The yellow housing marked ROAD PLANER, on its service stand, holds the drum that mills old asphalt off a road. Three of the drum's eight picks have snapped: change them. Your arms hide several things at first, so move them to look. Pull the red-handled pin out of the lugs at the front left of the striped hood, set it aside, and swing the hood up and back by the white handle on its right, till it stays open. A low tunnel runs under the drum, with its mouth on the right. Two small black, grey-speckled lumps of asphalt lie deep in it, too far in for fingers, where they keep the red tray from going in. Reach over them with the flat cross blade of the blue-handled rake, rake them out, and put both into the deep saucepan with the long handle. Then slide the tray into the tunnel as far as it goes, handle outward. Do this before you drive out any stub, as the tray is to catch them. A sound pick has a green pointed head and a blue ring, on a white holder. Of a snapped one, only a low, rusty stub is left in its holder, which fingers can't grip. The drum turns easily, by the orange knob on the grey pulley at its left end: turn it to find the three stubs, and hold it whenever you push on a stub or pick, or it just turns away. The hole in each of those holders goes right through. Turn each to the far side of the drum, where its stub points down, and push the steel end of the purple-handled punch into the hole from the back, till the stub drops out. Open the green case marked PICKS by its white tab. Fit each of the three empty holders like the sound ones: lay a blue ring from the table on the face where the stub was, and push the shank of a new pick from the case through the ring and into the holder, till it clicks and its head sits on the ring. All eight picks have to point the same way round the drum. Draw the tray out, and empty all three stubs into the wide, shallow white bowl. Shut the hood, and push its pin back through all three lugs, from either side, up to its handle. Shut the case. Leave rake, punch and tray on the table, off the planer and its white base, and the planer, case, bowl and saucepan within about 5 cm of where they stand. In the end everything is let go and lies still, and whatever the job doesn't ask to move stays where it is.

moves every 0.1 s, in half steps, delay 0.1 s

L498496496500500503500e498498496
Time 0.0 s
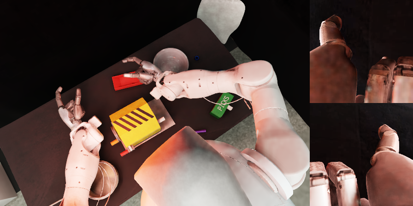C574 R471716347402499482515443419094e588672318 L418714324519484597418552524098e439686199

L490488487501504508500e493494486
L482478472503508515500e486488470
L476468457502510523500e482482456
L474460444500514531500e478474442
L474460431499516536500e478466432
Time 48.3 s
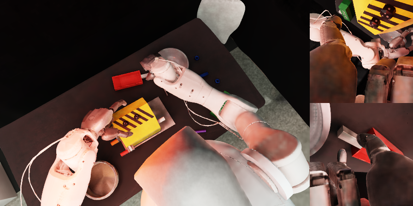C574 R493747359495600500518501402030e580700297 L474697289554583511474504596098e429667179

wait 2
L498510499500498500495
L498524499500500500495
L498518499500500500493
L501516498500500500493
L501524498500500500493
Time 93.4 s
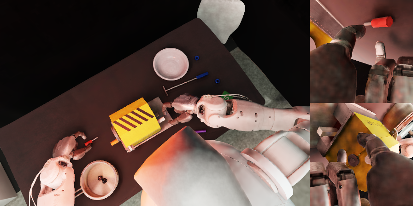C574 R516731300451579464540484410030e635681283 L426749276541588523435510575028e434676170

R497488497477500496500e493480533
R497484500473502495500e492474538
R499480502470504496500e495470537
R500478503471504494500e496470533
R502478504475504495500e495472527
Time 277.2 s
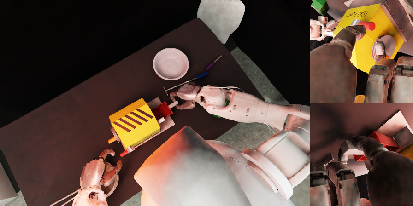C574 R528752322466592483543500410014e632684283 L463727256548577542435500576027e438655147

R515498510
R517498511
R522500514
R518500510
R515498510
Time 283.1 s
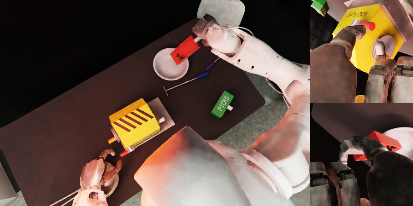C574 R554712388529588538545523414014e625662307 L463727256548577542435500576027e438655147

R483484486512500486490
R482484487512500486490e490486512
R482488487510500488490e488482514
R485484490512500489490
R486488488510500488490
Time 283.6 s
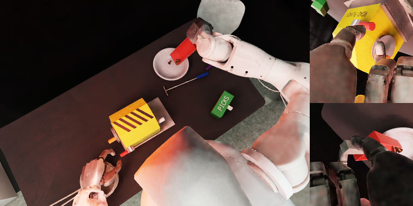C574 R549708384539579547548526416014e622661309 L463727256548577542435500576027e438655147

R488490490508500491490
R486492491506500492490
R488494493506500492490e488484514
R488496493506500492490e488478514
R493490496506500492490
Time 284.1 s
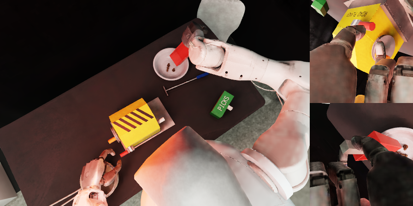C574 R546707382545573552550527418014e619661311 L463727256548577542435500576027e438655147

R491494492505500494490
R491494495505500494490
R495496496e494486508
R495498496503500497490e494482508
R494494498505500497490
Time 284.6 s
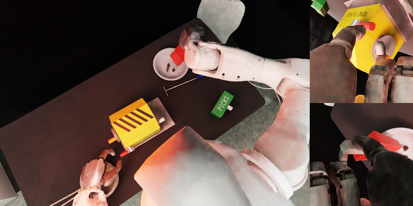C574 R545706380549569554551528419014e617660313 L463727256548577542435500576027e438655147

R494498495504500495490
R494498498
R494496498503500497490
R495496496504500495490e492488506
R495498496e492486506
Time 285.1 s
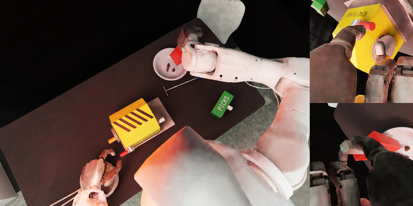C574 R543706379551566556552528419014e615659314 L463727256548577542435500576027e438655147

R494494498504500498490
R495498496504500495490
R495498496
R494496498503500497490
R494498498504500495490
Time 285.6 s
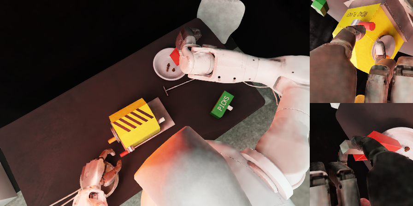C574 R542705378553563557553528420014e614658315 L463727256548577542435500576027e438655147

R497498497
Re496490505
Re497488503
hold
hold
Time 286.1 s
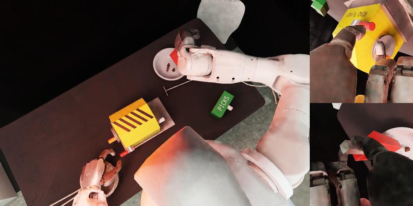C574 R541704378553562558554528420014e613657315 L463727256548577542435500576027e438655147

hold
R487504500490500512490e501502498
R459508497467498540490e507506495
R437498494455494559490e512510492
R449486496467494548490e511508493
R480490499486498520490e505502497
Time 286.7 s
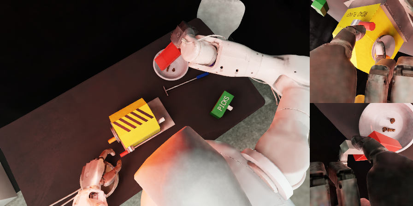C574 R530704377525588540547524415014e614659315 L463727256548577542435500576027e438655147

hold
hold
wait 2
R487512497496498505490e493508502
R448544485486492514490e475528505
R402580465471486525490e450552507
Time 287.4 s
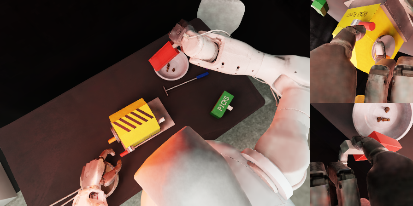C574 R525708376519592535548522415014e611663314 L463727256548577542435500576027e438655147

R369606442462484536490e433574502
R353620421457484542490e424590488
R355624402453486544490e420598474
R367614394453490544490e424594460
R390596397458496538490e435580453
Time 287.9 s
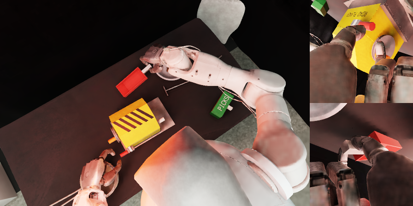C574 R489738355478597495553507416014e594682311 L463727256548577542435500576027e438655147

R420572415468498528490e449560458
R454542446480500517490e472536471
R484514479492500506490e489514488
R497502497
hold
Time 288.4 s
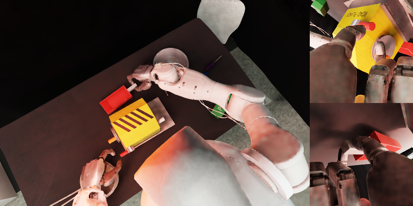C574 R478748343465591479553501415014e585693304 L463727256548577542435500576027e438655147

hold
hold
R500510500
R500522500
R498522499
R500518497
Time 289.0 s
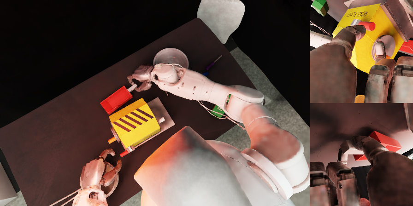C574 R477752343465591479553501415014e584694303 L463727256548577542435500576027e438655147

R501512498
R500510500
R498506499500500500520
R498500499500500500520
R500500500500500500515
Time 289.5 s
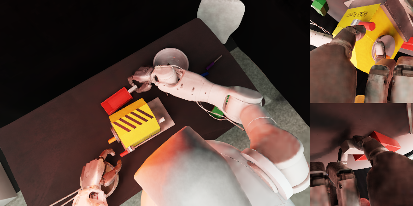C574 R477754342465591479553501415028e584694303 L463727256548577542435500576027e438655147

hold
hold
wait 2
R500488500
R500476500
R500472503
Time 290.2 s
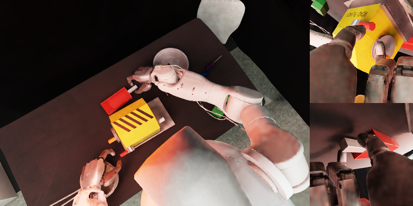C574 R477751342465591479553501415030e584694303 L463727256548577542435500576027e438655147

R502472501
R503472503500500500507
R505474504500500500507
R503482503
R505482504500502500509
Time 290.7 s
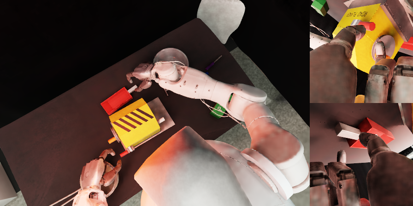C574 R478745343465591479553501415036e587692305 L463727256548577542435500576027e438655147

R505476504500502500509
R503484503500500500505
R505482504500500500510
R505474504500500500509
R505482504
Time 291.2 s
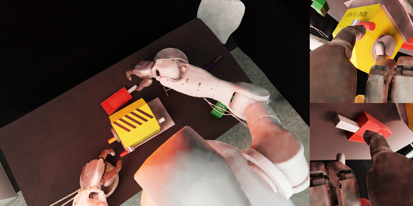C574 R479739344465591479553501415051e589691306 L463727256548577542435500576027e438655147

R505482504500500500507
R505476504500500500507
R502482504
R502494501
hold
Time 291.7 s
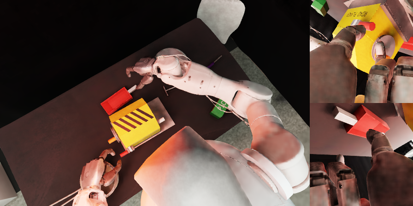C574 R480735344465591479553501415057e590690306 L463727256548577542435500576027e438655147

hold
hold
hold
hold
hold
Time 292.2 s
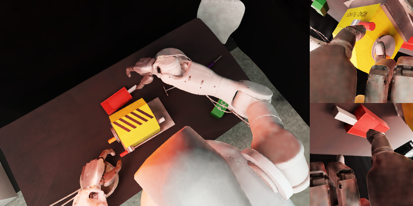C574 R480735344465591479553501415057e590690306 L463727256548577542435500576027e438655147

hold
hold
hold
hold
hold
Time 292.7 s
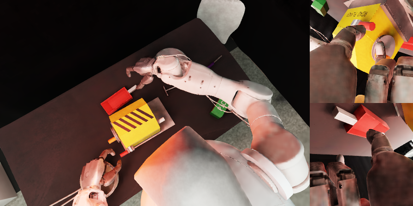C574 R480735344465591479553501415057e590690306 L463727256548577542435500576027e438655147

hold
hold
